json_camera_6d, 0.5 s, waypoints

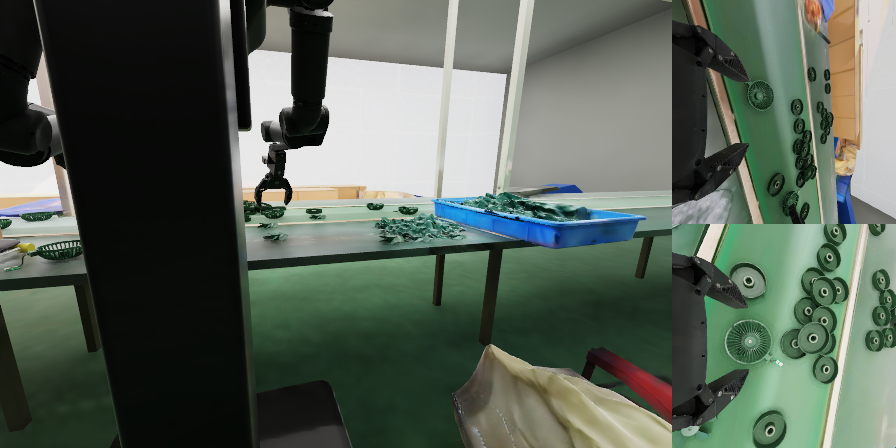R -272 -69 1164, -21 82 53, 86 -10 49, 108. L -690 -86 928, 4 44 89, 100 -2 -3, 108. Camera 212, 0 -98 -20
{"right": {"position": [-0.272, -0.069, 1.164], "rotation": [-0.459, -0.562, 0.688, 0.863, -0.100, 0.495], "gripper": 0.108}, "left": {"position": [-0.690, -0.086, 0.928], "rotation": [-0.005, -0.895, 0.445, 0.999, -0.023, -0.035], "gripper": 0.108}}

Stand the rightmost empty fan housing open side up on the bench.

{"right": {"position": [-0.278, -0.043, 1.178], "rotation": [-0.464, -0.559, 0.687, 0.860, -0.096, 0.502], "gripper": 0.102}, "left": {"position": [-0.690, -0.086, 0.928], "rotation": [-0.005, -0.895, 0.446, 0.999, -0.023, -0.035], "gripper": 0.108}}
